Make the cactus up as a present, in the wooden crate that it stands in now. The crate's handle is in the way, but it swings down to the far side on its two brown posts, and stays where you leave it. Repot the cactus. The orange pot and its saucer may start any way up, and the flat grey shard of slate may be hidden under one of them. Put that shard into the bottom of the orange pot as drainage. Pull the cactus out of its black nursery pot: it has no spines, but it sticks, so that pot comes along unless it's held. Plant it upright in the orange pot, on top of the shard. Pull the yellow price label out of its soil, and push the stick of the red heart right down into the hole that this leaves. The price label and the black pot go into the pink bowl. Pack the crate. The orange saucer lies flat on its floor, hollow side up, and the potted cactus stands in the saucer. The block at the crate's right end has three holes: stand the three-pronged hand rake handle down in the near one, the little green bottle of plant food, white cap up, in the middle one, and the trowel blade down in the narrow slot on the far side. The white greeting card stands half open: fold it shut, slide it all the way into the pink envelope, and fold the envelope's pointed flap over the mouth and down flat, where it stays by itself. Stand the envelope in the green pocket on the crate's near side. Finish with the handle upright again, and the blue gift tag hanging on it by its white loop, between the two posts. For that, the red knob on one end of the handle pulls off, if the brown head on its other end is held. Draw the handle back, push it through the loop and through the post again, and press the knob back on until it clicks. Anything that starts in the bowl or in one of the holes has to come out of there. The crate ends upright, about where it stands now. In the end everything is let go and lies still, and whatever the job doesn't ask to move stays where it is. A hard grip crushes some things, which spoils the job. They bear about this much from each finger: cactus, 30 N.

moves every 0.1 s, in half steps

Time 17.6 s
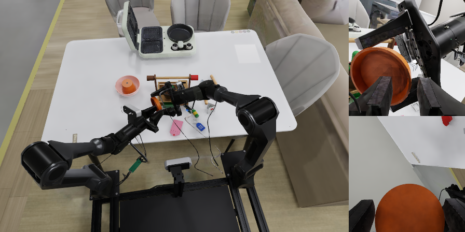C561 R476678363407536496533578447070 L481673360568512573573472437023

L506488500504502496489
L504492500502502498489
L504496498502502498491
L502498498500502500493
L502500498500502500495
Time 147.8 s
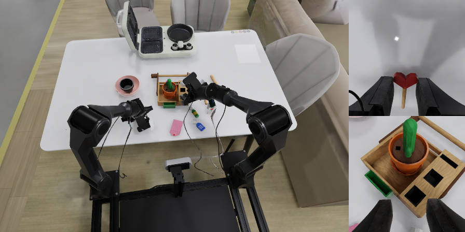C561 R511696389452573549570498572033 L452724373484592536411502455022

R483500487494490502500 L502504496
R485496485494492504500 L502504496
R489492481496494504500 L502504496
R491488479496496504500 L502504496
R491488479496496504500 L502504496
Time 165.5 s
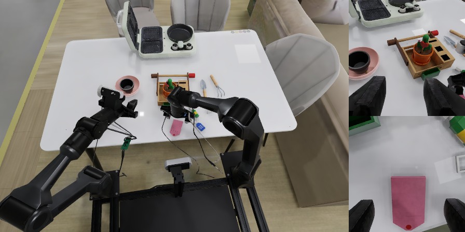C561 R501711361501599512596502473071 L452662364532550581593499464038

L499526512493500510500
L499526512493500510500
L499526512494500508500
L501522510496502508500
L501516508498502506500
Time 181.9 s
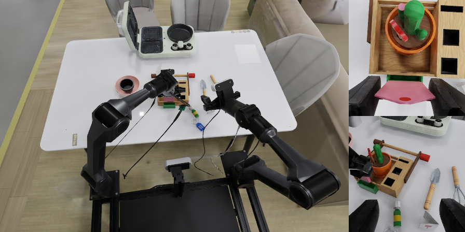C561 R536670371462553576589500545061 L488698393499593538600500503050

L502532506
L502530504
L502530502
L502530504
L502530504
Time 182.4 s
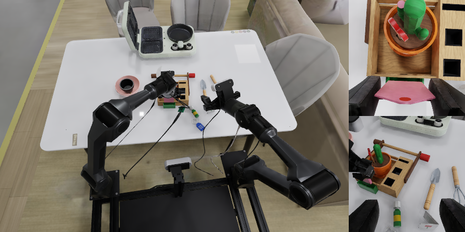C561 R536670371462553576589500545061 L488700394499592539600500502050

L502532504
L500532506
L500534506
L500534504
L500538502
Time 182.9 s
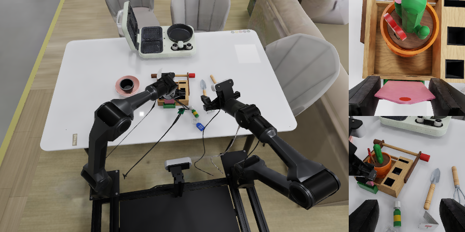C561 R536670371462553576589500545061 L488703394499592539600500502050

L500538502
L500536502
L500530502
L498530502
L498532502
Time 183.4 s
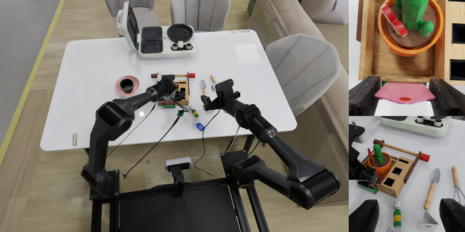C561 R536670371462553576589500545061 L488707394499592539600500502050

L498534502
L498528502
L498522502
L500518502
L500516500
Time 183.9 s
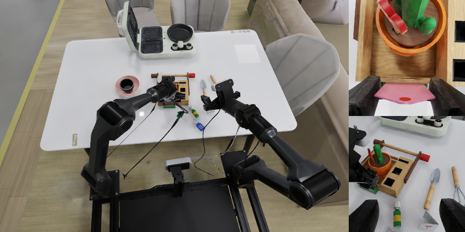C561 R536670371462553576589500545061 L488710394499592539600500502050

L498516500
L498514500
L498510500
L500504500
hold
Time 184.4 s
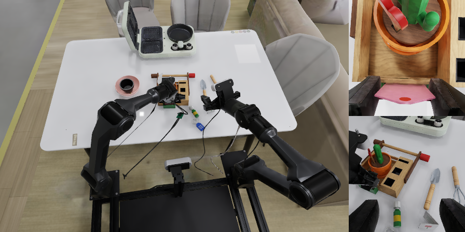C561 R536670371462553576589500545061 L488711394499592539600500502050

hold
hold
R504506502492506505500 L500500500500500500514
R506512504483514513500 L500500500500500500514
R508522504475520518500 L500500500500500500509
R514530505466526524500
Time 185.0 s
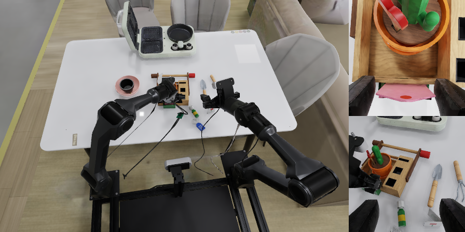C561 R536671372463556574592509538061 L488711394499592539600500502062

R518532505464528524500
R516532503464530524500
R516532503464530526500
R516532501462530526500
R516532501464528524500 L498484494
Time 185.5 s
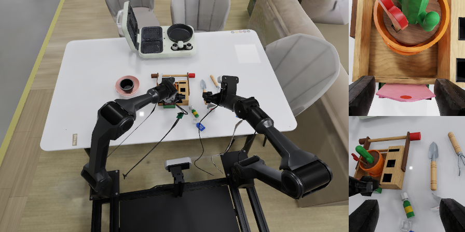C561 R538676373468566568594531515061 L488711394499592539600500502062

R514532499462528526500 L499466486
R514532499462528524495 L497454480
R514532497462526526495 L496446474
R512532495462526526500 L499460478
R510532493462526528500 L501478482
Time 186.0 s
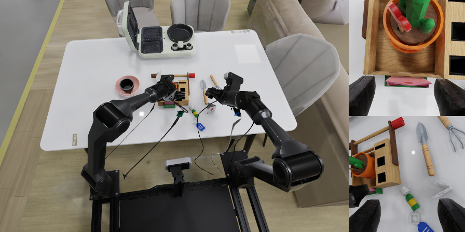C561 R541681375469574559588546488058 L488705392499592540600500503062

R508530493462526528500 L503490488
R507530490460526528500 L503494490
R505530490460526528500 L503492490
R505530488460526530500 L503494490
R505528486460526530500 L503494492
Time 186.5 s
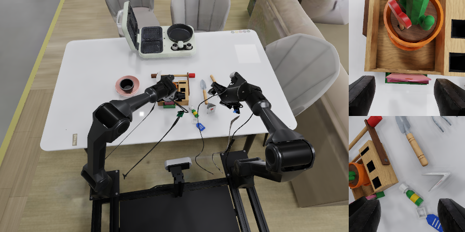C561 R543685377467580550575554462058 L488704391498592539600500503062

R503528484460526532500 L502494496
R501526482460524532500 L500496498
R497524482460524532500
R495522480460524534500
R495522480460524534500
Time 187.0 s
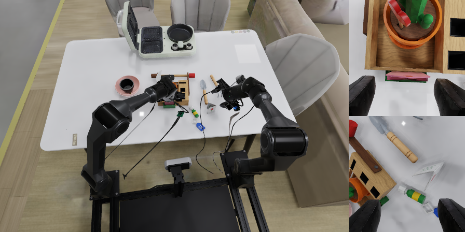C561 R546690379463584539553554434058 L488704391499592539600500503062

R493520478460522536500
R491518477460522536500
R490516475460522538500
R488514475460522538500
R486512475459522540500
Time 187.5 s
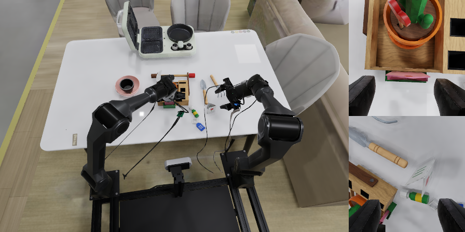C561 R549696381456585530528545415058 L488704391499592539600500503062

R484510473459522540500
R482506473459520542500
R480504473459520542500
R480500473459520544500
R478498473461520544500
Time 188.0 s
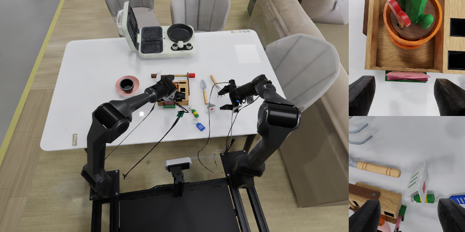C561 R552701383448582523503528404058 L488704391499592539600500503062

R474488470472512536500
R470484470474508534500
R470482470474508536500
R470482470472510538500
R470482470471512540500
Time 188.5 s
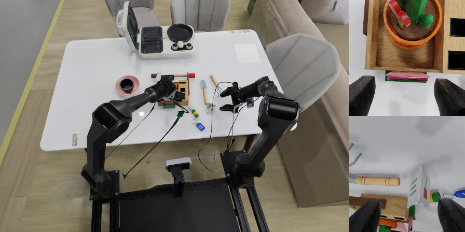C561 R553704384443580520488516402058 L488704391499592539600500503062

R470480472471512540500
R468474470478506535500
R464466468486498531500
R462462468490494527500
R462460466492492526500
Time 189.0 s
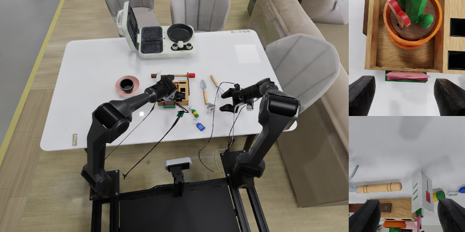C561 R554707385439577519478506403058 L488704391499592539600500503062

R462460466492492526500
R462460466492492526500
R464464468493490522500
R470472468493490518500
R476482472493490514500
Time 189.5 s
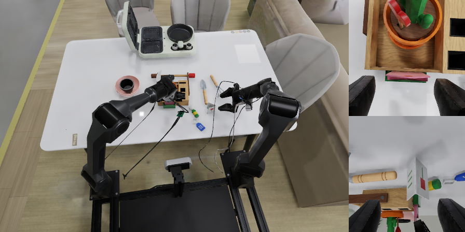C561 R551703383433573517479503402058 L488704391499592539600500503062

R483488479495492510500
R489492485498494506500
R493496490
R494496494
R494498494
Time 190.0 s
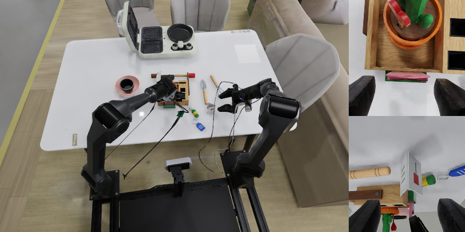C561 R550702381432571515481502402058 L488704391499592539600500503062

R494498494
R494498494
R494498494
R494498494
R494498494
R496498494
R496496494
R496496496
R496496496
R480510497496500504500
R468520498496502506500
R468524498
R472530504
R481532511
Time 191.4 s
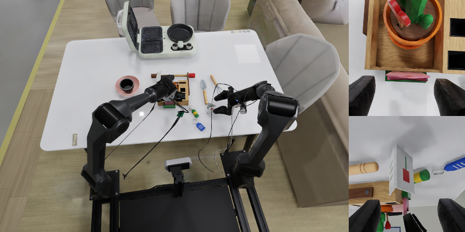C561 R544703379427568512483498402058 L488704391499592539600500503062

R489534515502506494500
R497534520505508490500
R504532524505510488500
R508534527505512486500
R508538529505512484500
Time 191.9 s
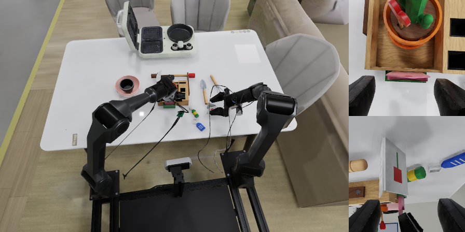C561 R540704378425565510484496401058 L488704391499592539600500503062

R508540529507512484500
R508540529507512484500
R512534529507512484500
R516532529505512484500
R520530527505510484500
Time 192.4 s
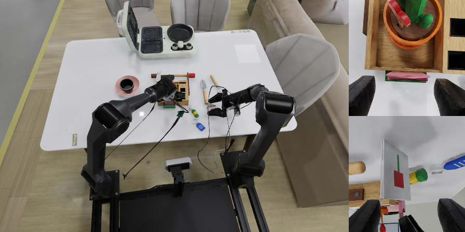C561 R538706378425565510484496401058 L488704391499592539600500503062

R520528527505510484500
R520526527507510484500
R520526527507510484500
R520522525507510484500
R517518521507508486500
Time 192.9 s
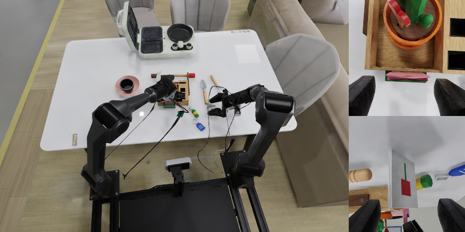C561 R539708380427568513481497402058 L488704391499592539600500503062

R513512517505506490500
R509508511502504494500
R506504504
hold
hold
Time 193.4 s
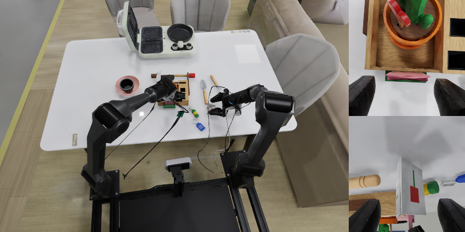C561 R541710381430570515479499402058 L488704391499592539600500503062

hold
hold
R500498500500500500460 L495486490508508501500
R500498500500500500460 L487472479516516501500
R500500500500500500460 L482482471522530499500
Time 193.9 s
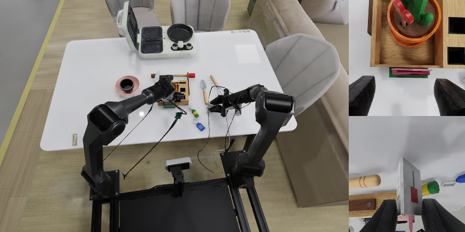C561 R541710381430570515478499402023 L487701389500591541600500500062

R500500500500500500477 L482496467526538500500
R500500500500500500494 L482514465526544500500
L484524463524546500500
L484526461524548498500
L484526461524548498500
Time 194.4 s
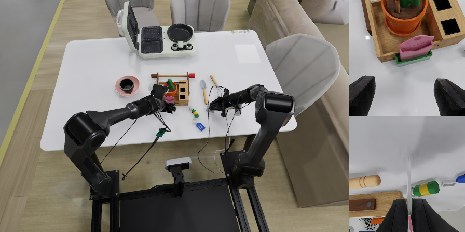C561 R541710381430570515478499402003 L482701380516582555595502470062

R498482500 L486526465522544497500
R496464498 L490526467518540497500
R477444490504500506499 L497520478508526497500
R457430479507502512499 L503518488500514496500
R457444479507500512499 L504516496
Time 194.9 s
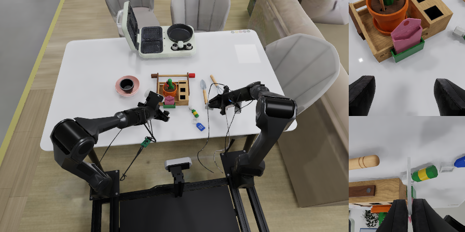C561 R539703381430569517478502403003 L481701376529575559587505451062

R447452475507504516499 L502518496
R438456472507504520499 L502520496
R428452469509506523499 L502520496
R447464479509506517499 L500518496
R444468490507502516499 L500516498
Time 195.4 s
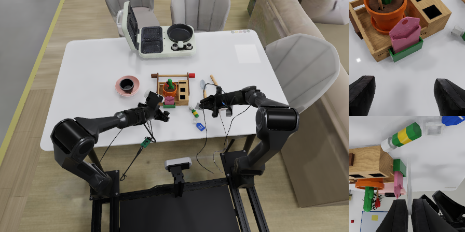C561 R525694375422559522476504403003 L481702376530576558587504450062

R436470500505498516499 L500512498
R428468503505498516499 L500506500
R423472515501492516499
R422474529499488514499
R419480539497486514499
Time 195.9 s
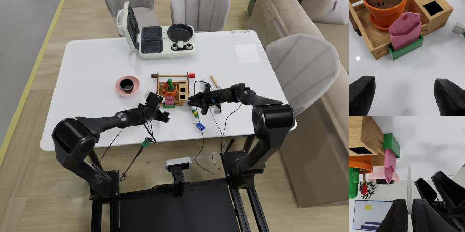C561 R511689376417552517483504402002 L481703376530576557587503450062

R440486528495490510499
R438486526495488512499
R434482526495486512499
R434480526495486512499
R441480520495486512499
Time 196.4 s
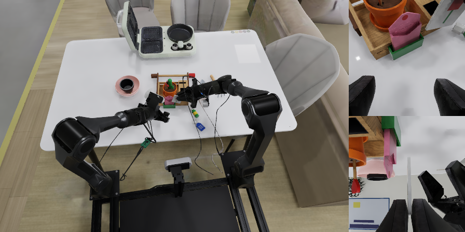C561 R498689382413549508492500400002 L481703376530576557587503450062

R461480512497490510499
R467482510497492508499
R471480508499492508499
R471480508499492508499
R474478504500494506499
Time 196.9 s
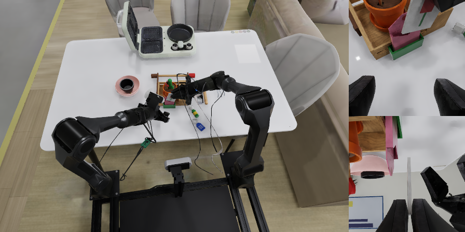C561 R493689385412547502497498400002 L481703376530576557587503450062

R476478504500494506499
R478478505500496506499
R480478505499496508499
R480476505501496508499
R484476503501496508499
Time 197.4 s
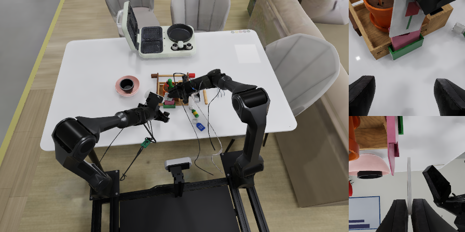C561 R489689386412547499500497400003 L481703376530576557587503450062

R490476501502498506499
R494476500502498506499
R494476500502500506499
R494476500502500506499
R494476500502500506499
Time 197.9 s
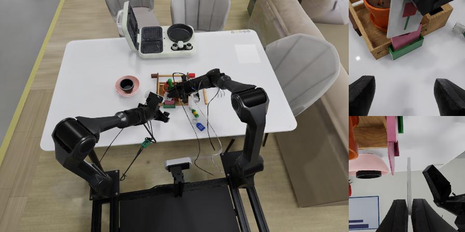C561 R488689386412547498501497400003 L481703376530576557587503450062

R496476500502500506499
R496480500
R498484502
R498488502
R500494500
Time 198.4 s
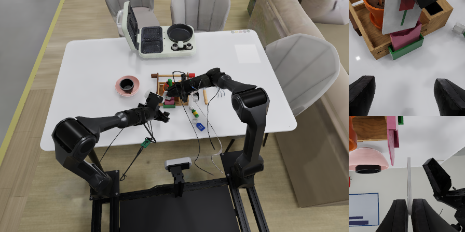C561 R488686386411545498501497400003 L481703376530576557587503450062

hold
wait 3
R496512500
R492520501
R494520502
R496520502
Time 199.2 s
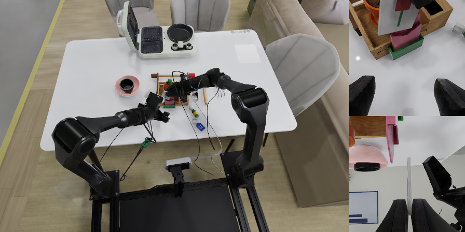C561 R487686386410543498501498400003 L481703376530576557587503450062

R499518510
R501518516
R500516524
R500512530
R500510530
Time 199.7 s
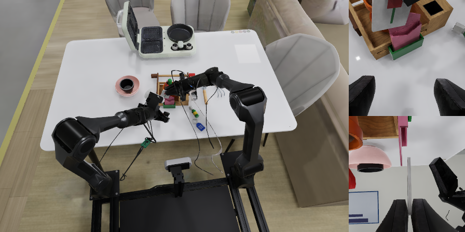C561 R486687389410543498501498400003 L481703376530576557587503450062

R502510530
R506510526
R508512527
R509512523
R507510520
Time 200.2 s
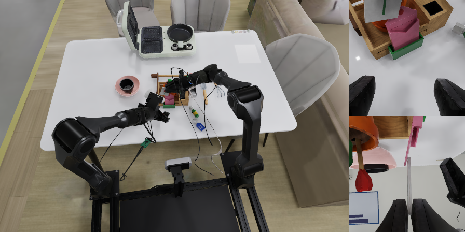C561 R485687393410543497502498400003 L481703376530576557587503450062

R507510514
R507508512
R510508505498502498499
R512508497494504498499
R512508495494504498499
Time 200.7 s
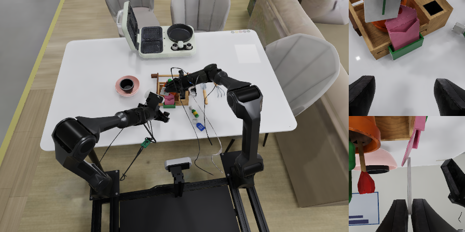C561 R485688393410544497502496400003 L481703376530576557587503450062

R515508491492506497499
R515504491492506499499
R514502493492506499499
R510500499494504500499
R508500503
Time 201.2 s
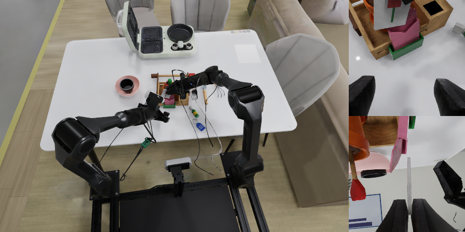C561 R486689391410544496500491400003 L481703376530576557587503450062

R508500503
R508500503
R508500503
R506500502
hold
